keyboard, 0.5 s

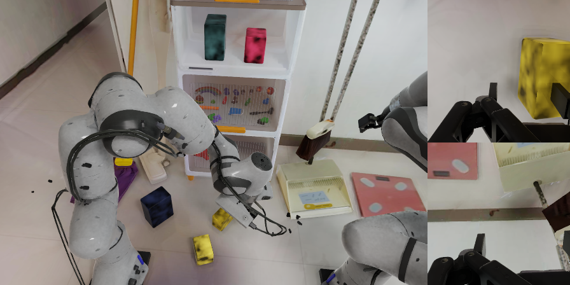R 533 594 728, 4 87 50, -100 0 8, 89. L 84 932 632, -18 98 12, -76 -21 62, 67. Camera 1002, 0 66 75, 100 -1 0

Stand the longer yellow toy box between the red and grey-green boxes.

L> a15 r12 w13 k12 q1 j3 z22
